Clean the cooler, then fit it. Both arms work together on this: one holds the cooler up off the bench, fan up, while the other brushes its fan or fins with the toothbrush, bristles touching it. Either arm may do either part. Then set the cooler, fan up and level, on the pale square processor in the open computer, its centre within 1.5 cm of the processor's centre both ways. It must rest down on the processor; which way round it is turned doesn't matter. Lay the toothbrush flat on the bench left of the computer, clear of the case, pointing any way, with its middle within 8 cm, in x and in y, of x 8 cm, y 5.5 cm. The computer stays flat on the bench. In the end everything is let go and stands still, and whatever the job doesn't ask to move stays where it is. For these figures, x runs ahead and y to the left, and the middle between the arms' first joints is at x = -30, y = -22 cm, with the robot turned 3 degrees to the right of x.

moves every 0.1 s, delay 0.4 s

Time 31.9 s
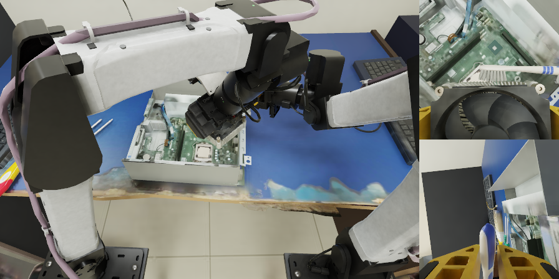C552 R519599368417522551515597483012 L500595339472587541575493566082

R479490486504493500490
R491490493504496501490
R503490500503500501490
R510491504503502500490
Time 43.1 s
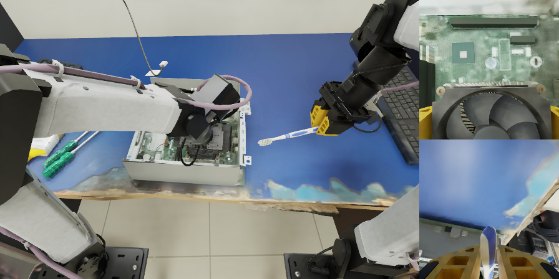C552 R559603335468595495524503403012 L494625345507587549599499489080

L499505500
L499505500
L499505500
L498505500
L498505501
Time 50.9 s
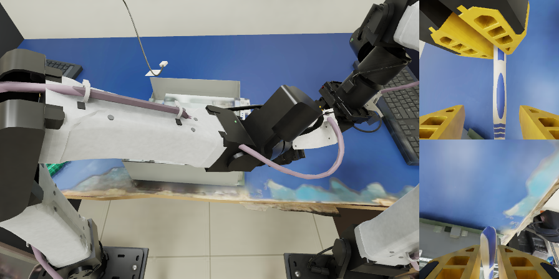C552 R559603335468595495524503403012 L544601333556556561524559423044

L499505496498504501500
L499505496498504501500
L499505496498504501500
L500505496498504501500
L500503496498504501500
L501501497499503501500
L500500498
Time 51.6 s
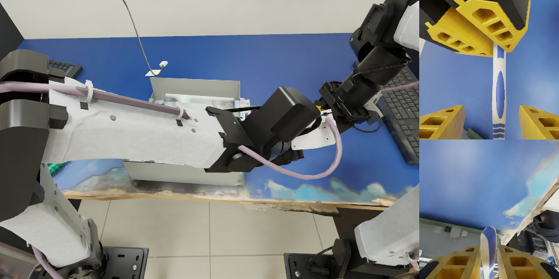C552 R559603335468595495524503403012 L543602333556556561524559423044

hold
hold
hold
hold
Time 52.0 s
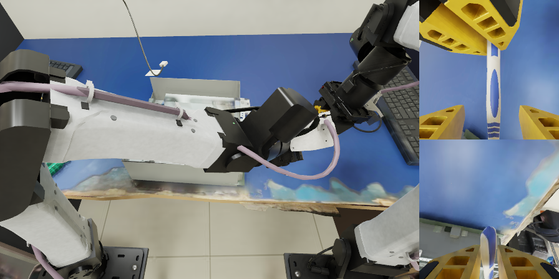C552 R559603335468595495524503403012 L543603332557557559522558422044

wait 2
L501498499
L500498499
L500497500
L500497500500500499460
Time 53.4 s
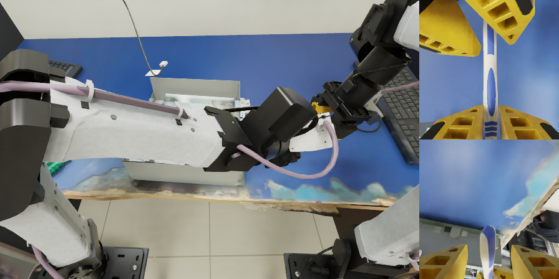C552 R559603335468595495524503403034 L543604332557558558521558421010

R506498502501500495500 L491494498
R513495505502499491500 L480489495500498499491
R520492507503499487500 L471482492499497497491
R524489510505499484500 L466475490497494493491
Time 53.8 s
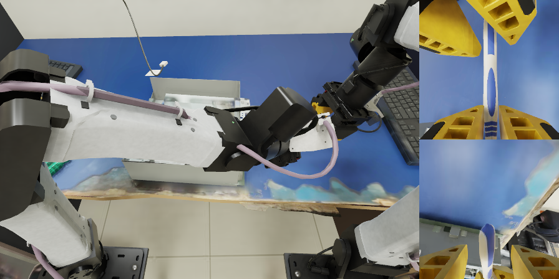C552 R559603335468595495524503403034 L543604332557558557520558421010

R526486512506499483500 L463473489494490491491
R522486511505499485500 L469479490493490491491
R522486511505499485500 L469482490492487489491
R522486510505499485500 L465485489490485489491
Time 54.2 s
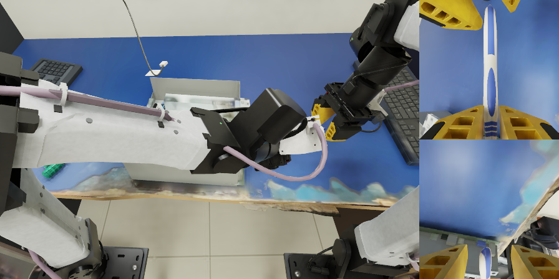C552 R562603334475597495525501403034 L537603330556560557520557420010

R521486510505499486500 L466486490490485489491
R522485511506499485500 L465484491491484488491
R522485511506499485500 L462487490491482488491
R520485511506499486500 L464491491491483489491
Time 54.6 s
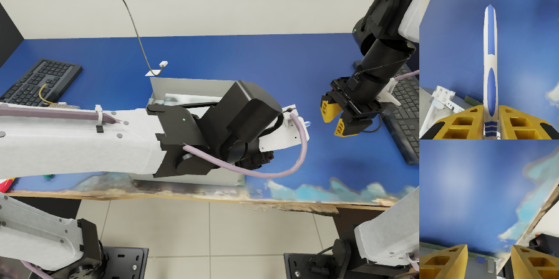C552 R568601336489599497526500403034 L526597326555561557530549418010

R518486511505499488500 L464492491492482488490
R515486511505499490500 L462494490491482488491
R512487511505499492500 L465496491492483489490
R509489510505499494500 L466497491492483487490
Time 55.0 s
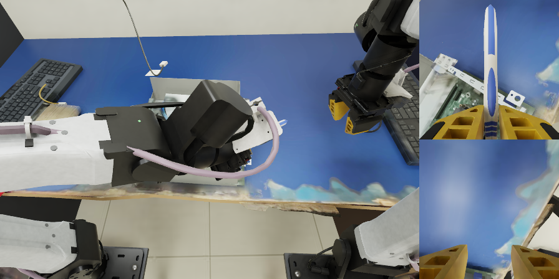C552 R573600337502600498527498404034 L513594321552563557544538418010

R506490510505499496500 L463501490491482488490
R505490510505499497500 L465503491492483490490
R504490510505499497500 L466502493493482488490
R504490510505499498500 L463505493492480488490
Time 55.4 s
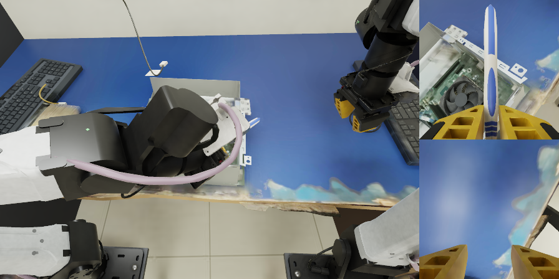C552 R577599337509600499527497404034 L501593317549564559558526423010

R503490510505499498500 L467506495493483490491
R503490510505499498500 L467505503495481490491
R503490510505499498500 L463506510495480492491
R503490510505499498500 L472507509496484495491
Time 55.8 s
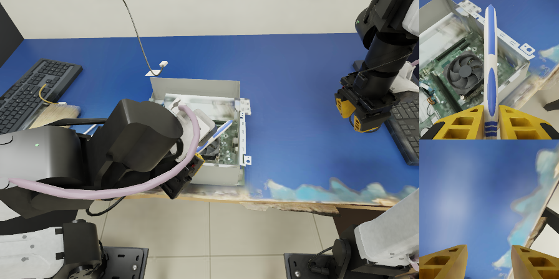C552 R577599337511599499527496404034 L489594313546566560571513431010

R503490510505499498500 L474504513498486496491
R503492508504499498500 L472504517498487497491
R502495504 L475504516499489498491
R501498502 L475504513500492500491
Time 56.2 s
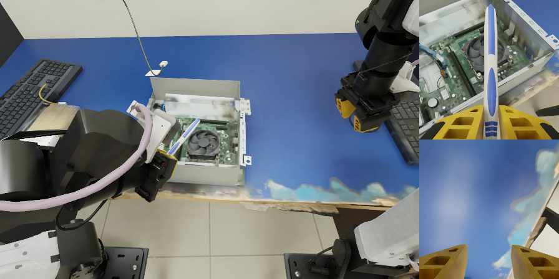C552 R577598337511599499527497404034 L477596313541565564583502445010

R501499502 L472503514501492500490
R500499502 L476501512501494500491
R500499502 L476500510502494500491
L473500510503493500491
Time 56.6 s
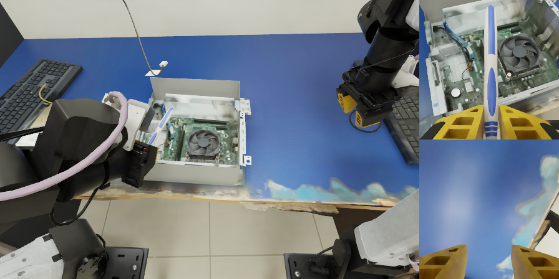C552 R578596339512599503527499404034 L467597319530565569592499461010

L478500508503495500491
R501499501 L480501515502496501491
L480503522501496501491
L485505518
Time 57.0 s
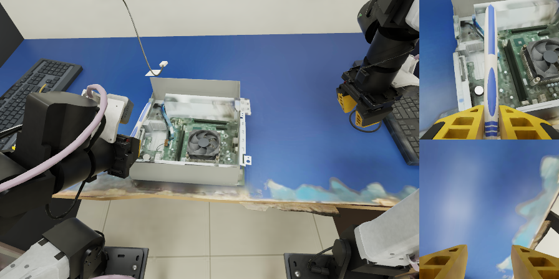C552 R578596339512599503528499404034 L456597323520565573597499474010

L491512521497501502491
L494512528497502501491
L492515532495501501491
L490520531494500501491
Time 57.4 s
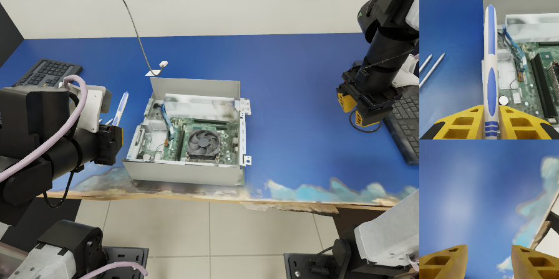C552 R578596339512599503528500404034 L448596329512562578599499485010

L489518533496500501491
L488516534497500501491
L492510523
L491508523500501501491
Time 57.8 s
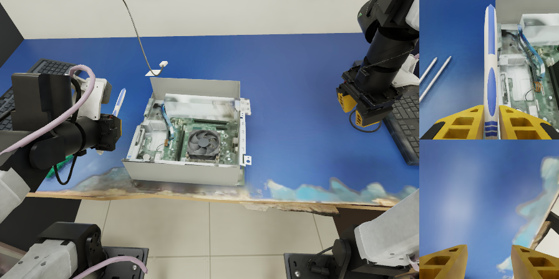C552 R578596339513599503528500404034 L443601339509566574599500488010

L488507529502500500491
L484516532499500500491
L490510523
L493511521501501500491
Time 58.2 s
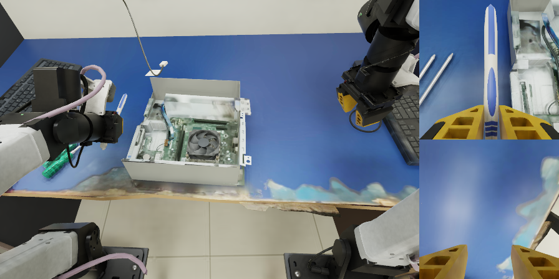C552 R578596339513599503528500404034 L439611347507572569600500490010

L494515523503501501491
L492523522
L495527513
L498526506
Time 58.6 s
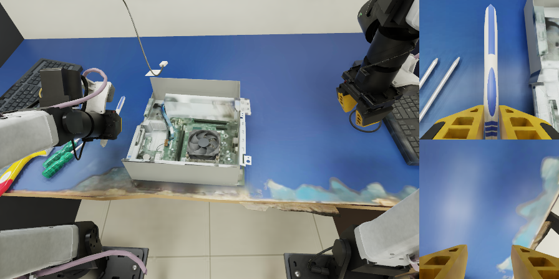C552 R578596339513599503528500404034 L434618354506575566600499492010

L501524502
L501522500
L501517500
L501512499
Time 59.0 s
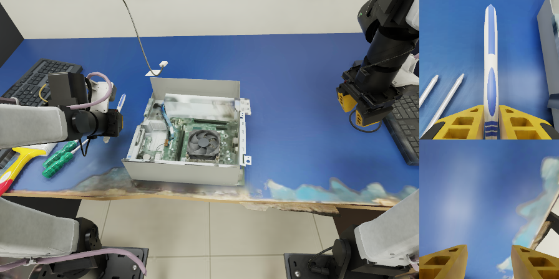C552 R578596339513599503528500404034 L431625361505572569600501492010

L501510499
L501510500
L501512500
L501513499
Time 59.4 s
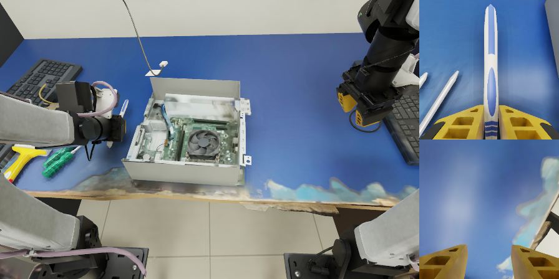C552 R578596339513599503528500404034 L431631362505573568600501492010

L501511498
L502508498
L501506498
L501505499
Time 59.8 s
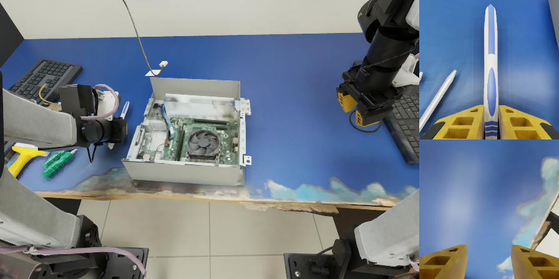C552 R578596339513599503528500404034 L431633363505573568600501492010

L501505499
L501504498
L501503498
L501503499
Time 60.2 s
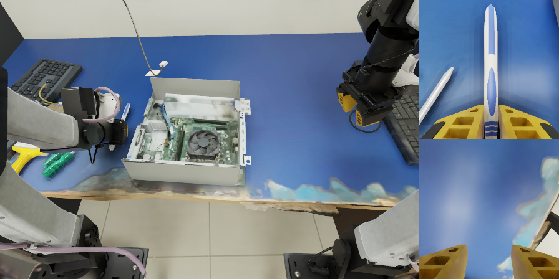C552 R578596339513599503528500404034 L431635363505573568600501492010

L501503499
L501502499
L501503499
L501502499
L501502499
L501502499
L501503499
L501503499
L501503499
L501502499499500499525
L501501499499500499525
L501495499499500500517
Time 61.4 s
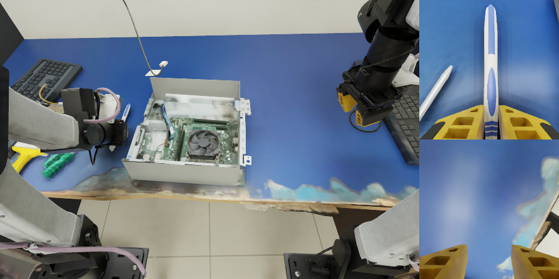C552 R578596339513599503528500404034 L431635362505573568600500492010

L500490499
L499477501
L498465504
L493444506505500500500
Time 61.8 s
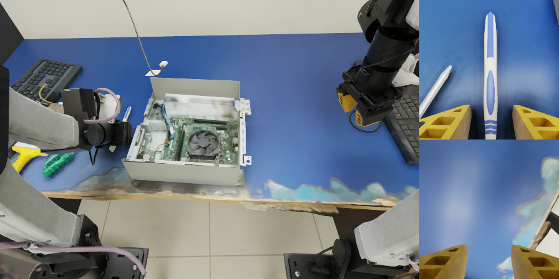C552 R578596339513599503528500404034 L432636362506573568600500492033

L488427509508500501500
L485426511510501501500
L484433512509501502500
L488456511507502501500
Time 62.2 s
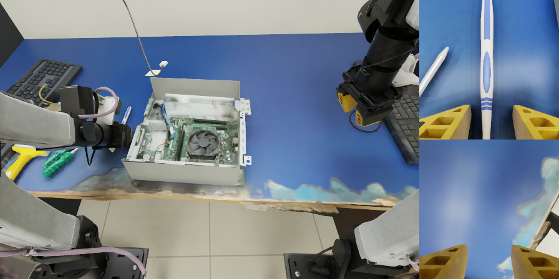C552 R578596339513599503528500404034 L432635358506578562600499492033

L491472512506502501500
L494483511505502501500
L494487511504502501500
L495489510503501501500
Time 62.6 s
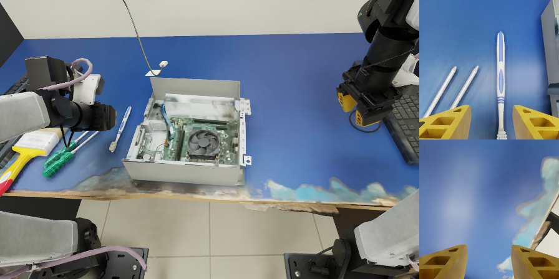C552 R578596339513599503528500404034 L427617358505577564600498494033

L496490510503501501500
L496489510503501501500
L496488510504501501500
L497488510504501501500
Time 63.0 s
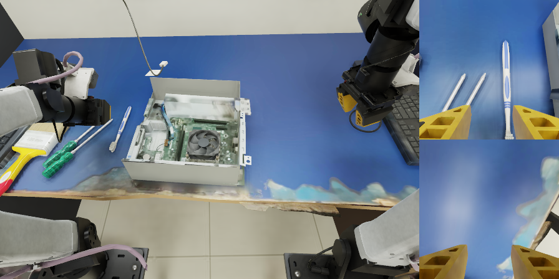C552 R578596339513599503528500404034 L424613359506575565600499493033

L498487509504501501500
L499488509503501500500
L498488509503500500500
L498488509503500501500
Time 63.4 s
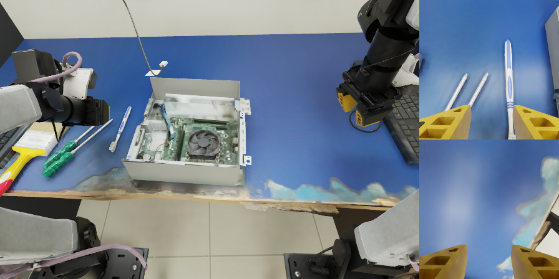C552 R578596339513599503528500404034 L424614360506576565600499492033

L498489508503500501500
L498489508503500501500
L498489508503500501500
L498489508503500501500
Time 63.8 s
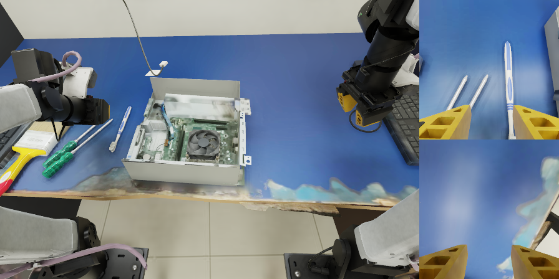C552 R578596339513599503528500404034 L424613360506575565600499492033

L499489507503500501500
L499490506
L499494504
L499495503
L500496503
L500496502
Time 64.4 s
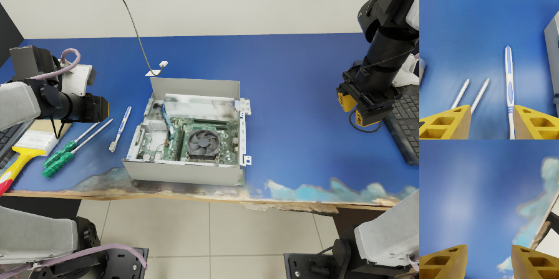C552 R578596339513599504528500404034 L423612361506575566600499492033

L500496502
L500496502
L500496502
L500496502
L500496502
L500496502
L500497502
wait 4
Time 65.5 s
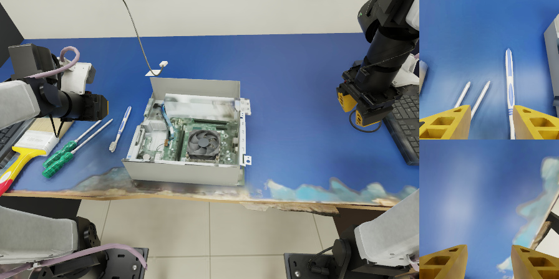C552 R578596339513599504528500404034 L423611362506574567600500492033

hold
hold
hold
hold
